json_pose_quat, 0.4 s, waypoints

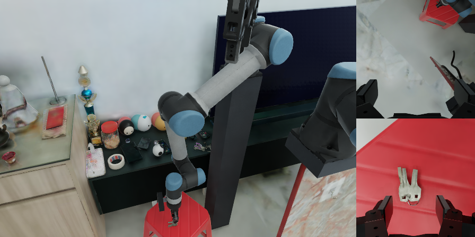R 376 -63 61, 1 0 -100, -11 -99 0, 48. L 334 249 1057, 1 1 -100, -66 -75 -1, 85. Camera 562 623 1212, -24 -77 -59, -96 29 0
{"right": {"position": [0.376, -0.063, 0.061], "rotation": [0.002, 0.998, -0.056, 0.003], "gripper": 0.048}, "left": {"position": [0.334, 0.249, 1.057], "rotation": [0.006, -0.935, 0.355, -0.001], "gripper": 0.085}}

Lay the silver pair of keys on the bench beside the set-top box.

{"right": {"position": [0.371, -0.057, 0.057], "rotation": [0.000, 0.999, -0.049, 0.001]}}
